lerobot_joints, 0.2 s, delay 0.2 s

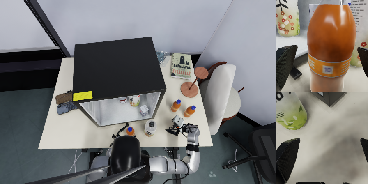R joints -3 -65 -17 3 28 25 77, 239 -257 82, 35 67 -65, 82 -56 -14, 84. L joints 21 22 -28 -26 -4 -18 -13, 194 10 83, 73 -67 10, -68 -74 0, 83. Camera 6 -40 1031, 45 0 -89, 0 -100 0
{"right_j1.pos": -3.3, "right_j2.pos": -65.3, "right_j3.pos": -17.0, "right_j4.pos": 3.2, "right_j5.pos": 27.6, "right_j6.pos": 25.5, "right_j7.pos": 77.1, "right_grip.pos": 100, "left_j1.pos": 20.6, "left_j2.pos": 21.9, "left_j3.pos": -27.6, "left_j4.pos": -25.8, "left_j5.pos": -3.8, "left_j6.pos": -18.3, "left_j7.pos": -13.0, "left_grip.pos": 99}

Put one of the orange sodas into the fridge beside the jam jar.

{"right_j1.pos": -3.3, "right_j2.pos": -65.3, "right_j3.pos": -17.0, "right_j4.pos": 3.2, "right_j5.pos": 27.6, "right_j6.pos": 25.5, "right_j7.pos": 77.1, "right_grip.pos": 100, "left_j1.pos": 18.9, "left_j2.pos": 20.8, "left_j3.pos": -28.4, "left_j4.pos": -24.9, "left_j5.pos": -3.1, "left_j6.pos": -16.2, "left_j7.pos": -12.5, "left_grip.pos": 33}
